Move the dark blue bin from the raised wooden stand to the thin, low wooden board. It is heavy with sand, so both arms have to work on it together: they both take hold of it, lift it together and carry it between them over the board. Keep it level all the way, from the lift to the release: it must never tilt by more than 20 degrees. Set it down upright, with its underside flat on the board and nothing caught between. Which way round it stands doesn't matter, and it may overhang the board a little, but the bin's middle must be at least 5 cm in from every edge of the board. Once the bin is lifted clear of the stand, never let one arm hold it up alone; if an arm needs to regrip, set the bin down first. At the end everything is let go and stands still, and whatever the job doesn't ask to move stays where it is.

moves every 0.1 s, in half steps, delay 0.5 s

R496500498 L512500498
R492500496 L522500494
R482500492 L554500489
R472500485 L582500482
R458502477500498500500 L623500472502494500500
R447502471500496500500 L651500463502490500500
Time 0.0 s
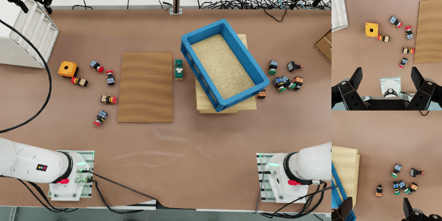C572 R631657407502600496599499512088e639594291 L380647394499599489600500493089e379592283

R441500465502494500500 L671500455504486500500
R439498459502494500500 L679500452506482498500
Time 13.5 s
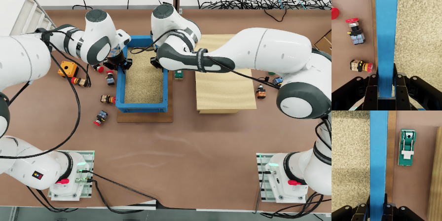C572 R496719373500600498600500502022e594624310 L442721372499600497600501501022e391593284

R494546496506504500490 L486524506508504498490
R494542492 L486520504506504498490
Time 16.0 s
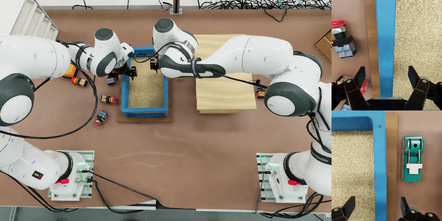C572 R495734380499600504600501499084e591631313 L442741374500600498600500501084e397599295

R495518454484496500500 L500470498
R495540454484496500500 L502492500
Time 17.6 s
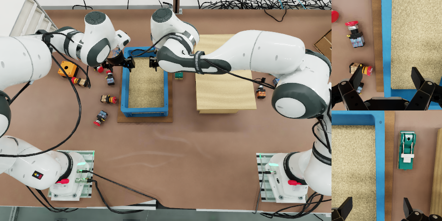C572 R496722375501600499600499501088e593626311 L442720373500600499600500501089e391593283

R502496500
hold
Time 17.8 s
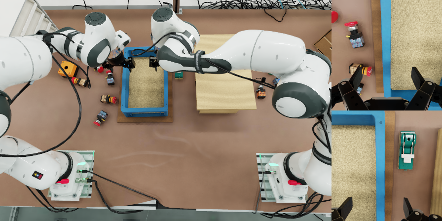C572 R496721375501600499600499501088e593626311 L442721373500600499600500501089e391593283

hold
hold
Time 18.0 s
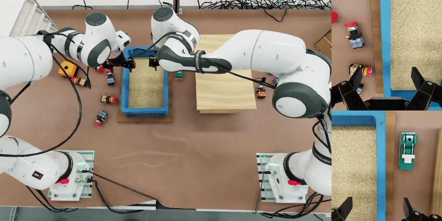C572 R496721375500600499600500501088e593626311 L442721373500600500600500500089e391593283

hold
hold
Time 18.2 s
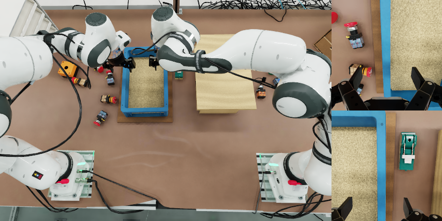C572 R496720375500600500600500501088e593625311 L442721373500600500600500500089e391593283

hold
hold
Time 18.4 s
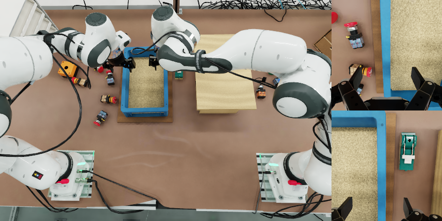C572 R496720376500600500600500501088e594625311 L442721373500600500600500500089e391593283

hold
hold
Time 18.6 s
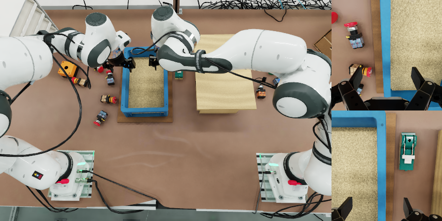C572 R496720376500600500600500501088e594625311 L442721373500600500600500500089e391593283

hold
hold
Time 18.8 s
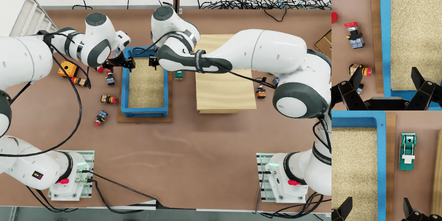C572 R496720376500600500600500501088e594625311 L442721374500600500600500500089e391593283

hold
hold
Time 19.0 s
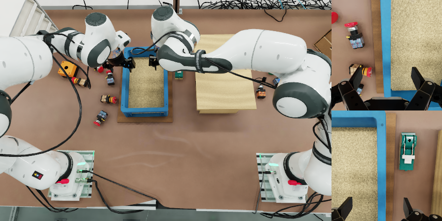C572 R496720376500600500600500501088e594625311 L442721374500600500600500500089e391593283

hold
hold
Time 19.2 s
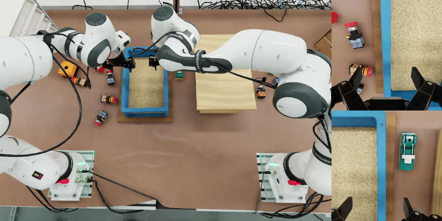C572 R496720375500600500600500501088e594625311 L442721373500600500600500500089e391593283

hold
hold
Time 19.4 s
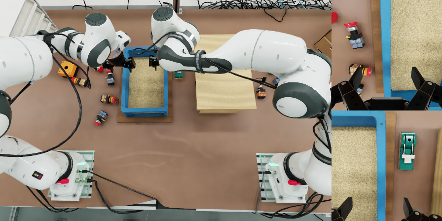C572 R496720375500600499600500501088e594625311 L442721373500600500600500500089e391593283

done
